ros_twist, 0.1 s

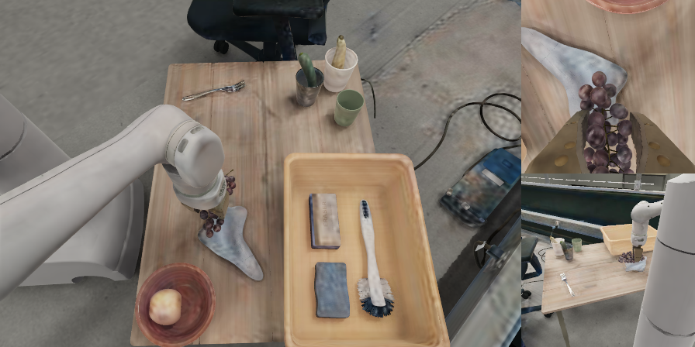R 445 -149 86, 0 0 -100, -96 27 0, 61. Camera 543 -423 774, 2 46 -89, 100 -6 -1

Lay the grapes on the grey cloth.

twist: {linear: {x: 0.096, y: -0.122, z: -0.001}, angular: {x: -0.01, y: -0.04, z: 0.93}}
gripper: {position: 0.021}
